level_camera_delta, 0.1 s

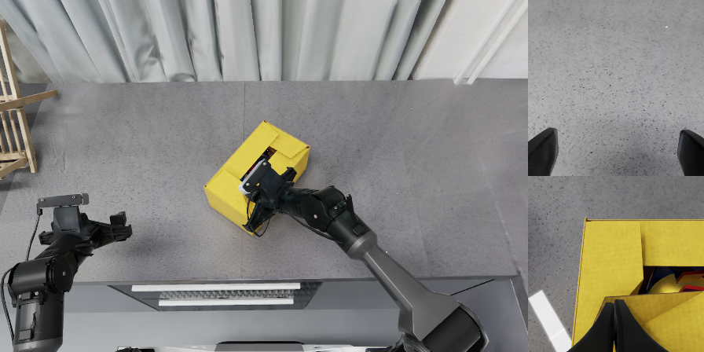R -33 708 329, -60 69 41, 57 0 82, 0. L -337 679 262, -6 72 69, 100 0 8, 79. Camera 864, 0 88 47, 100 0 0

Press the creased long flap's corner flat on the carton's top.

R488514506502500499500 L493494510503499503501
